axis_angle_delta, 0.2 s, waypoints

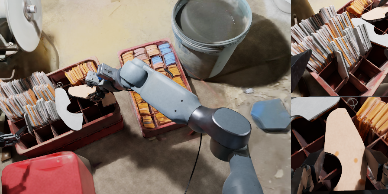R 577 229 262, 10 66 -75, 99 -16 0, 60. L 424 447 382, 75 -30 -59, -38 -92 -1, 101. Camera 135 2 1330, 36 0 -93, 0 -100 0

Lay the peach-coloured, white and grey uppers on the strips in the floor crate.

right position: 0.5 -0.9 2.6; rotation: 0.70 -0.49 -0.51 0.4; gripper: 1.8
